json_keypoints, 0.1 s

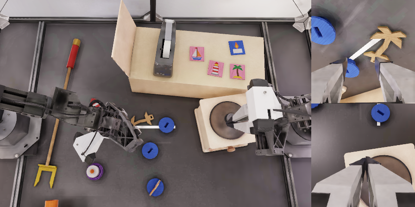R -39 -190 251, 0 57 -82, 100 1 1, 0. L -20 64 74, 6 -37 -93, 78 59 -19, 33. Camera -161 4 795, 30 -1 -95, 0 -100 1
{"right": {"points": [-39.5, -259.1, 349.2, -48.9, -190.5, 250.7, -28.9, -190.4, 250.9]}, "left": {"points": [-27.1, 107.6, 185.3, 0.4, 79.1, 69.0, -40.8, 48.1, 78.7]}}

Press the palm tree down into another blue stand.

{"right": {"points": [-39.4, -259.0, 349.0, -48.8, -190.6, 250.4, -28.8, -190.5, 250.6]}, "left": {"points": [-2.8, 92.2, 194.1, 32.7, 72.9, 78.2, -14.3, 50.4, 79.2]}}
